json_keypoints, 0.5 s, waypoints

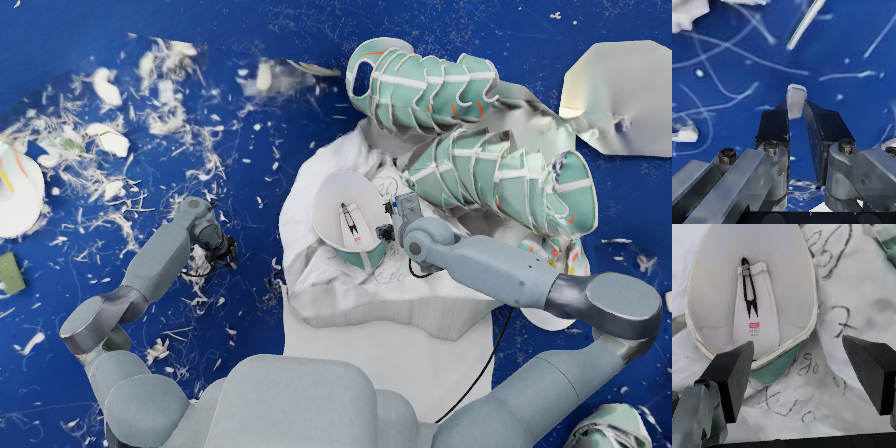R 491 -146 262, 39 16 -91, 37 -93 -1, 60. L 409 279 37, -14 -16 -98, 73 -68 0, 11. Camera 73 -33 1529, 31 2 -95, 8 -100 1
{"right": {"points": [444.4, -165.0, 370.9, 475.8, -108.5, 262.2, 505.7, -182.9, 261.7]}, "left": {"points": [426.4, 298.2, 154.5, 420.8, 268.6, 37.3, 397.8, 289.9, 37.2]}}

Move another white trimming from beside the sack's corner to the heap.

{"right": {"points": [444.6, -165.1, 370.8, 475.8, -108.5, 262.0, 505.8, -183.2, 261.5]}, "left": {"points": [438.5, 354.3, 152.4, 431.1, 328.8, 34.9, 415.3, 341.0, 35.0]}}
